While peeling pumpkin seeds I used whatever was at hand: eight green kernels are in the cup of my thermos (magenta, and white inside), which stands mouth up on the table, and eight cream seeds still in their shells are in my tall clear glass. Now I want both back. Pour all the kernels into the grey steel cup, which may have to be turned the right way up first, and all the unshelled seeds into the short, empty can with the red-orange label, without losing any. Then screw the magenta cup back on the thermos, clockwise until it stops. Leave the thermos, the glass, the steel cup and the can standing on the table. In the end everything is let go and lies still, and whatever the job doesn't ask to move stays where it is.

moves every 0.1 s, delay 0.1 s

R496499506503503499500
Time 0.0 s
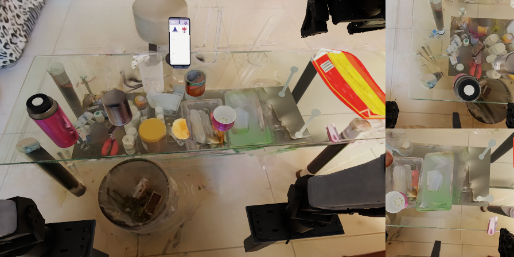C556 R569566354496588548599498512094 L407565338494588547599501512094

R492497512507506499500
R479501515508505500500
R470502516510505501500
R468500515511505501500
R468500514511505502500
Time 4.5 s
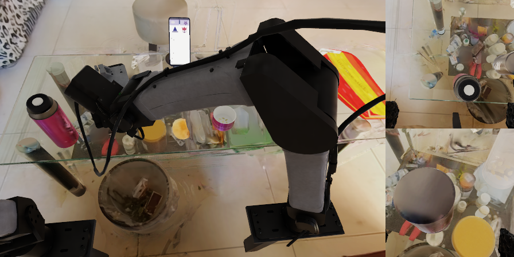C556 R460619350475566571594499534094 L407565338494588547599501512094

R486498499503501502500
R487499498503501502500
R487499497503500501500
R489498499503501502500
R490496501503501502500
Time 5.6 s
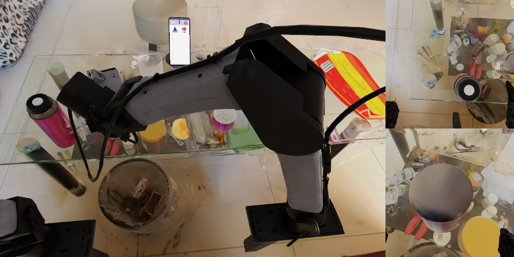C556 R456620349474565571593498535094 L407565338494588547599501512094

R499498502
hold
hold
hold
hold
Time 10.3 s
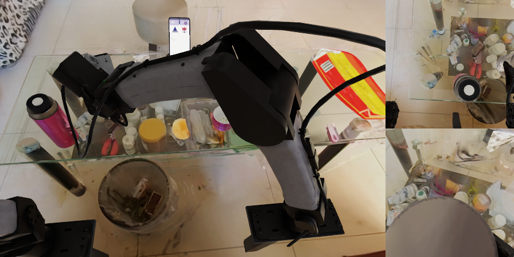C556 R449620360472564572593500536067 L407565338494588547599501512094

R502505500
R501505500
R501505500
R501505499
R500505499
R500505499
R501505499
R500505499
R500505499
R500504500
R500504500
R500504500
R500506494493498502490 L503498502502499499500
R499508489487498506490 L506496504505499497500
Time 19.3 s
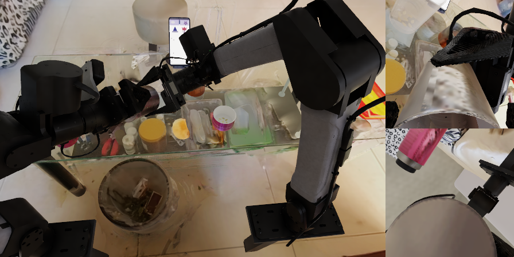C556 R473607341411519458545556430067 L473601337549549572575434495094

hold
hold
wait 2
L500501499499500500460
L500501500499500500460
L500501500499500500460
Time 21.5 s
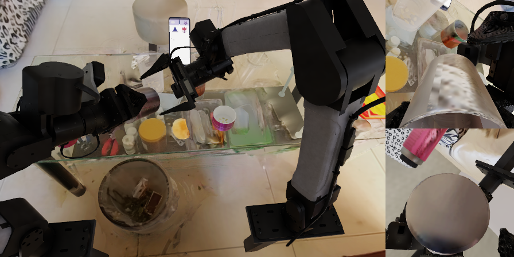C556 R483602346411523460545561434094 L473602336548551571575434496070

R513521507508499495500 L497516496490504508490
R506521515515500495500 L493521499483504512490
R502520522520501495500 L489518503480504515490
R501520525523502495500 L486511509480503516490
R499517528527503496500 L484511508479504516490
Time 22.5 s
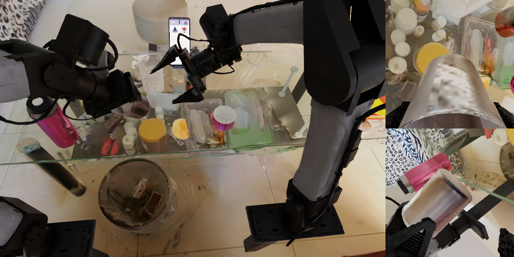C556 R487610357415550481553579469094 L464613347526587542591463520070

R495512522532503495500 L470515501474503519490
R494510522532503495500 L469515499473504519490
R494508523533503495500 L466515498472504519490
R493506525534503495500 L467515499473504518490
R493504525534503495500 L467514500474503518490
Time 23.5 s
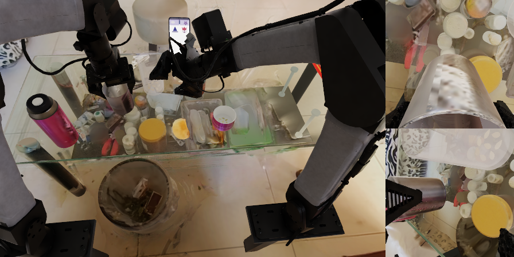C556 R485617367426562524567572521094 L454625363503600507596495527070

R494496526536505496500 L490505487492501503490
R494494525537505496500 L490505487492501503490
R494491526537505496500 L490505487492501503490
R495488525538506496500 L491505487492501503490
R495488524537506496500 L491505487492501503490
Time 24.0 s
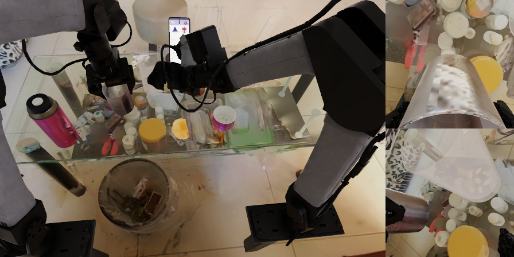C556 R484619372431556546573554543094 L453625363503600507596495527070

R497489522536507496500 L491505487492501503490
R497491521536507496500 L493503488493501503490
R498494518534507495500 L496500490495501502490
R499497516533507495500 L498498494
R500493514533508495500 L499497498
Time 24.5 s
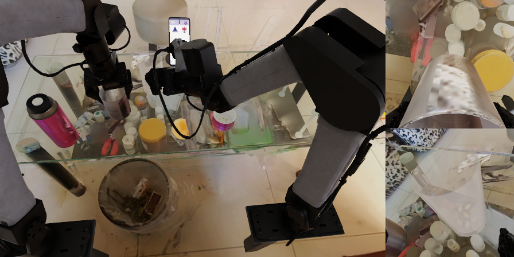C556 R482617376437540566577529556094 L451626359501600500597499526070

R501491512533508496500 L500498500
R502493509531507496500
R502495506529507496500
R502498503521505497500
R501499500514504499500
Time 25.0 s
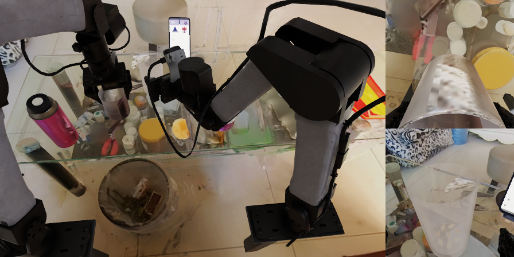C556 R482618378443524578581503559094 L451626359500600500597500526070

R501500499508503501500
R501505498505502501500
R500512496
R501513496
R501511496
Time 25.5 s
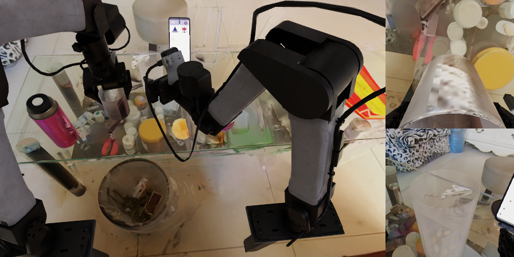C556 R481618378443521579581499558094 L451626359500600500597500526070

R502508497
R502506498
R502507497
R502507497
R502504498
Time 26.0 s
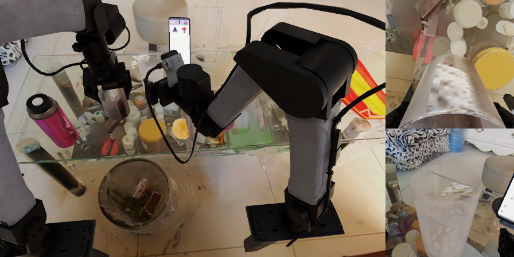C556 R481620377444521580581499558094 L451626359500600500597500526070

R501497500502501503500
R500492502503500503500
R499493501502500502500
R500497501
hold
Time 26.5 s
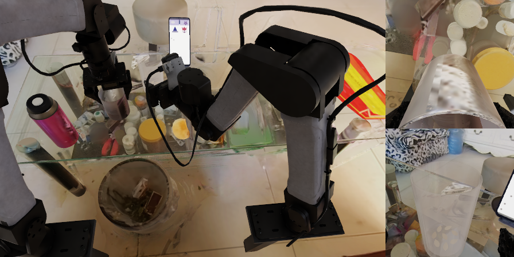C556 R481619377444518581582499557094 L451626359500600500597500526070

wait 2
L501503505502500499490
L502507509504500499490
L502513508503500499490
L502519505
L500519498499500500490
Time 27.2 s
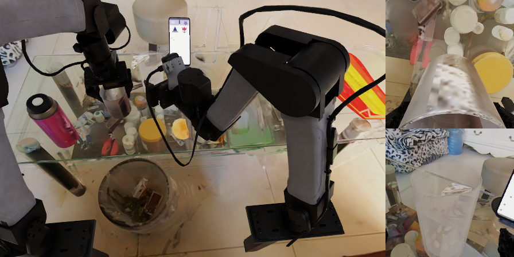C556 R481619377444518581582499557094 L452628361501600503597498526070

L498518493497500501490
L498515494497500501490
L499511496
L499509498
L499509498
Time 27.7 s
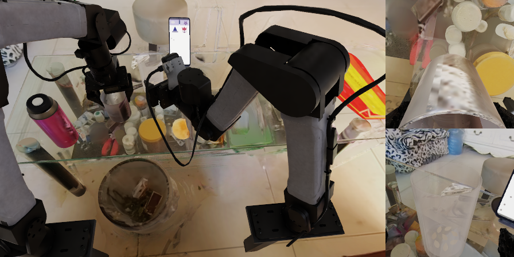C556 R481619377444518581582499557094 L451629360501600502597498526070

L499509498498500501525
L499509498498500501525
L499508498498500501521
L500506498
L500504499
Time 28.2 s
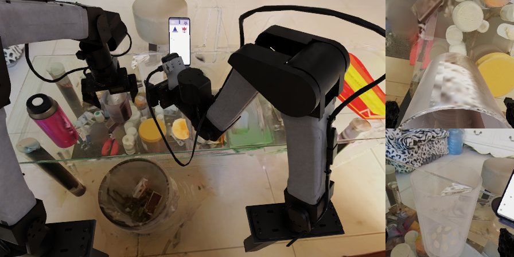C556 R481619377444518581582499557094 L451631360500600501597499526093

hold
R496506502498499499500
R493511504497498498500
R488514512497498498500 L498492493497500500500
R482515519498498499500 L496485486495500501500
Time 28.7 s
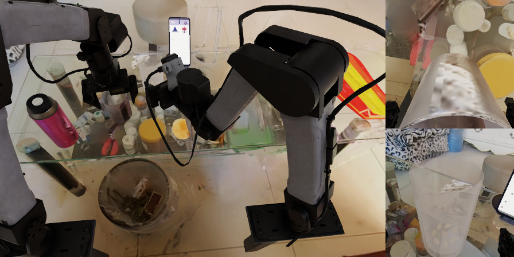C556 R480622378444521580582498558094 L451632360500600501597500526093

R480514524 L495470485495501502500
R482513527 L494455487495502503500
R489509520 L496457492498501502500
R491508518 L491452493502503502500
R491507517 L486450488503504502500
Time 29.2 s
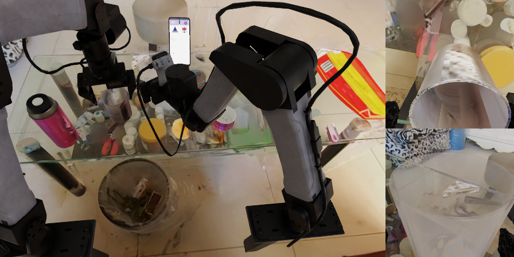C556 R474626386443522579581499558094 L450625358498600496597503526093

R491506516 L487449490505504501500
R494501513501500501500 L481444492509504501500
R496497510502501501500 L475444488510505501500
R497494510503501502500 L471446486510505502500
R498495509 L470447482509506502500
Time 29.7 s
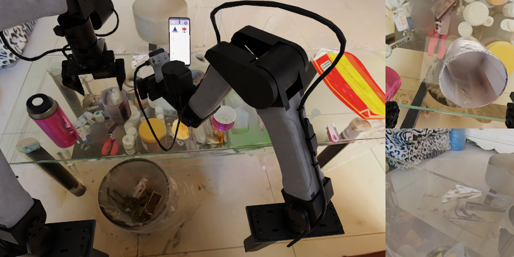C556 R471625390443520580581499558094 L444611356496600506597502523093

R499498507 L470450478508506502500
R500499506 L470453476507506502500
R500499506 L471453475508506501500
R500499506 L472453475508506501500
R500499506 L475456476508505500500
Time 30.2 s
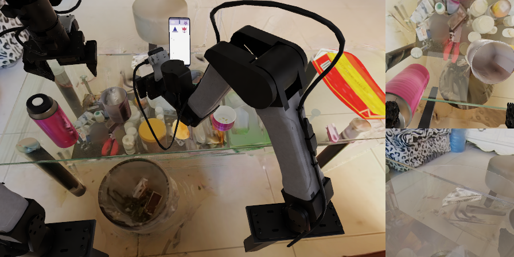C556 R471625390443520580581499558094 L433596352496598517598501519093

R500498505 L479460483509503500500
R501497503 L483463491510501499500
R500496502501500501460 L490469495509501499500
R500496501501500501460 L495475496507501499500
R499496501501500501460 L500479494506502499500
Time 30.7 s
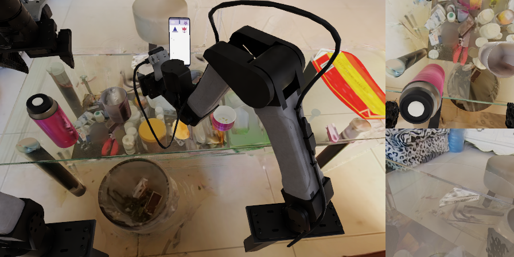C556 R471626391444520580582499558071 L427589349494597523598501520093

R498497500501499501460 L500480494505502499500
R499497500501500501460 L500480494505502499500
R499497500501500501460 L500479494505502499500
R499494500 L500482495505502499500
R499490500 L500489496503501499500
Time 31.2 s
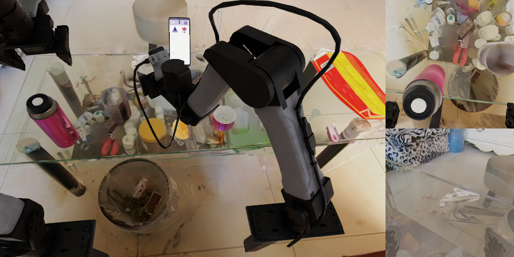C556 R471626391444520580582499558071 L427585349495596527598500519093

R499483500 L500497498
R499478500
R499474500 L501502502
R500470500 L502502502
R500469499 L502502502
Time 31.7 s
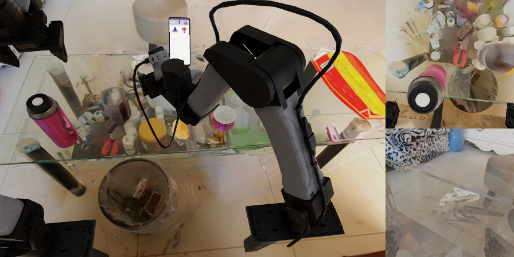C556 R471626391444521580582499558071 L426583348495596528598500518093

R499466500 L501502502
R499463500503500503490 L501502502
R499460500503500503490 L501502502
R499457501504500504490 L500503501
R498457501505500504490 L500503501
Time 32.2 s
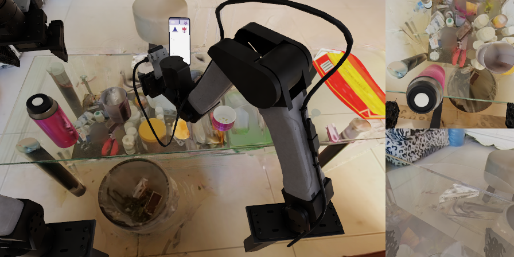C556 R472625391445526579582498558071 L427583348495596528598499518093

R498458501505500505490 L500503501
R497459502506500505490 L500503500
R497458502506500506490
R497457502506500506490
R497457502506500506490
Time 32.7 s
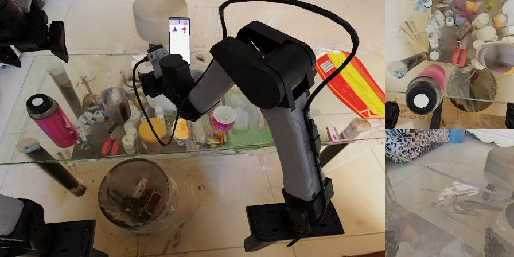C556 R472625391445527579582498558071 L427584348495596527598500518093

R497460502506500506490
R497468502506500505490
R498482501503500503490
R499495500
hold
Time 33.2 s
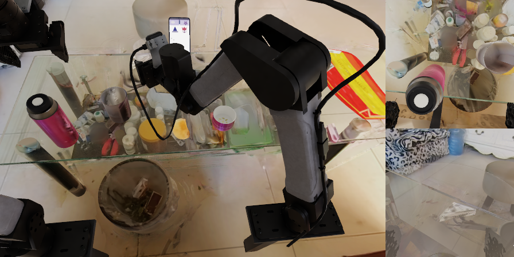C556 R471615391444520580582499558071 L427584348495596527598500518093

hold
R499505496494498502490
R499510492488496504490
R504512489480495507490
R509513488474496509490
R515513488471497510490
R517517486469498510490
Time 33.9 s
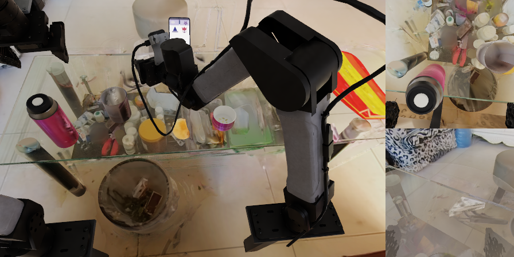C556 R473613390438528574579518559071 L427584348495596527598500518093

R517522483468497509490
R517525480467497508490
R518526478466497508490
R518525477466497509490
R518524476466497509490
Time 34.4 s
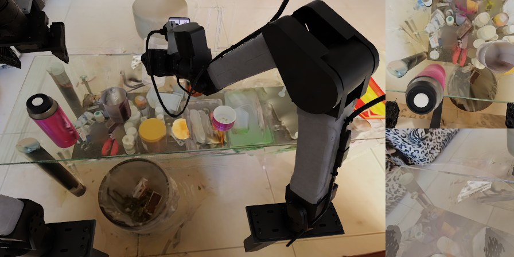C556 R478612388433539564574542552071 L427584348495596527598500518093

R518524475466498509490
R518524473465498509490
R517523472465498509490
R517522472465497510490
R517522471465497510490
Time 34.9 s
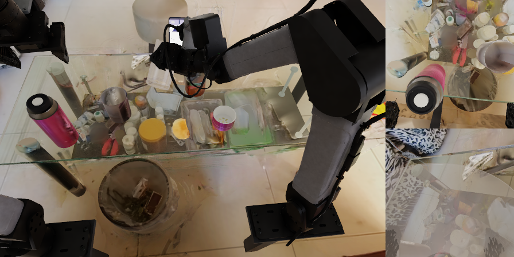C556 R484612384427547551567565536071 L427584348495596527598500518093

R517521471465497510490
R516520470465497510490
R515519469465497510490
R515519468464498511490
R515520467464498511490
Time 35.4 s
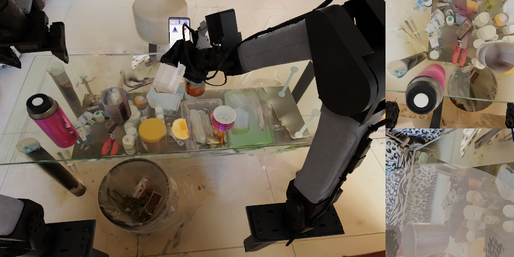C556 R490614381421550536558581514071 L427584348495596527598500518093

R516521467463498511490
R516521467462497511490
R516522467462497511490
R512519470462497510490
R508517474463497510490
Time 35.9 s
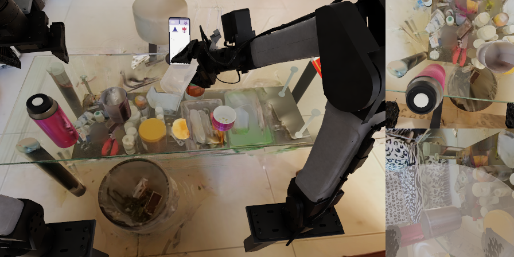C556 R497614377416548524546588489071 L427584348495596527598500518093

R504514479463496511490
R502512485464496511490
R502515489464496511490
R503519488465497509490
R503521485468497507490
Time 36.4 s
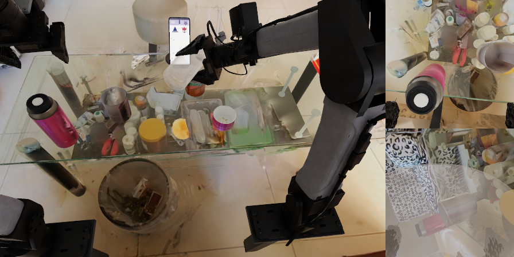C556 R498611379410542514537588470071 L427584348495596527598500518093

R502521485474497505490
R501520487479497504490
R502520490482498503490
R502521491483498502490
R502522489483498502490
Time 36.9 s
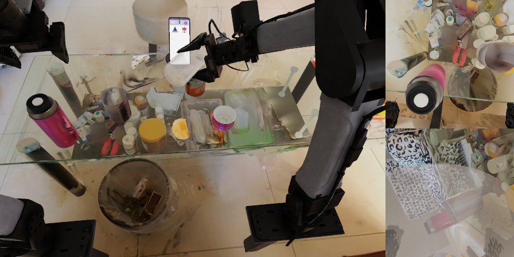C556 R499610380409540512534587466071 L427584348495596527598500518093

R502522488482497502490
R502524486482497502490
R501524486482497502490
R501524485482497502490
R501524485482497502490
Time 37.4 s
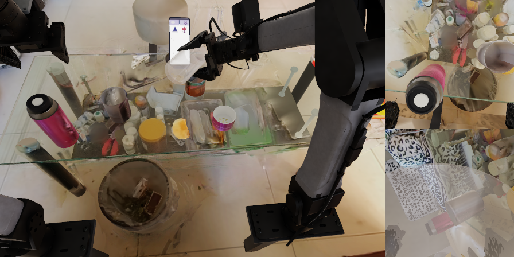C556 R499611380409540511534587463071 L427584348495596527598500518093

R501521486484498502490
R501513488488498501490
R500505491492499501490
R500503493495499501490
R500502496
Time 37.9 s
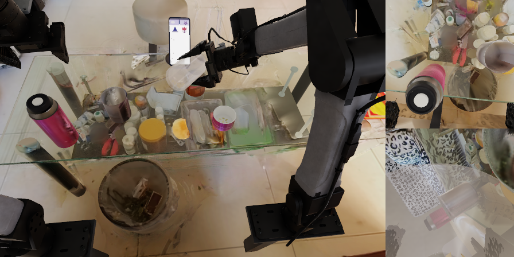C556 R499615378408540505533582454071 L427584348495596527598500518093

R500502498
R501503499
R501503499
R501503499
R500502499
R501502499
R501502499
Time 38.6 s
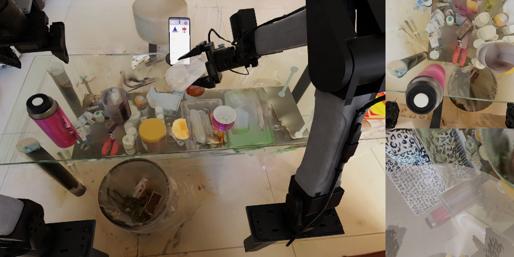C556 R499615377408539504533582453071 L427584348495596527598500518093

R500502499
R500502499
R500502499
hold
hold
